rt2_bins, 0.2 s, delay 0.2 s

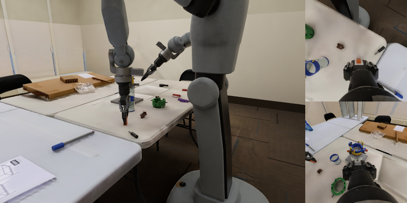R 432 -50 148, 59 38 -71, 53 -85 0, 31. L 294 305 24, -1 0 -100, -48 88 0, 41. Camera -246 975 371, 49 -82 -29, -86 -51 0

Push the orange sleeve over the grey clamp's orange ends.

0 128 128 128 128 128 128 176 128 128 129 128 128 128 255
